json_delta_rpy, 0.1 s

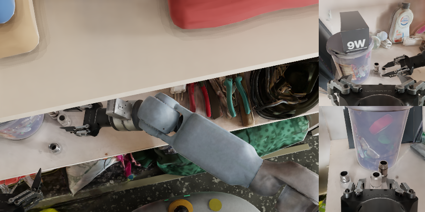R 432 251 35, 27 83 -49, 95 -31 0, 47. L 299 335 199, 80 -20 -57, -25 -97 0, 104. Camera 136 55 1003, 28 -6 -96, -22 -98 0

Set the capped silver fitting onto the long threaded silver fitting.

{"right": {"position": {"x": 0.6, "y": 0.4, "z": 0.0}, "rotation": {"roll": 0.0, "pitch": -0.2, "yaw": 0.6}, "grip": 0.03}}
